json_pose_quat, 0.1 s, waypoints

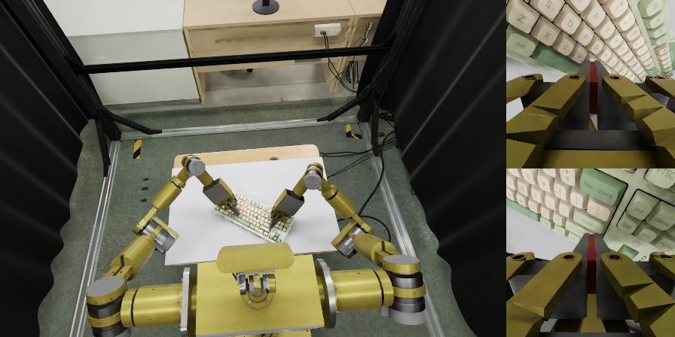R 346 -89 64, -29 48 -83, -27 -87 -41, 0. L 420 68 61, -32 -47 -82, 20 -88 43, 0. Camera -102 0 1312, 51 -2 -86, -7 -100 -2
{"right": {"position": [0.346, -0.089, 0.064], "rotation": [0.236, -0.950, 0.099, 0.178], "gripper": 0.000}, "left": {"position": [0.420, 0.068, 0.061], "rotation": [0.237, 0.952, 0.061, -0.184], "gripper": 0.000}}

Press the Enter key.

{"right": {"position": [0.350, -0.069, 0.054], "rotation": [0.240, -0.950, 0.094, 0.179]}, "left": {"position": [0.422, 0.070, 0.062], "rotation": [0.238, 0.952, 0.061, -0.184]}}
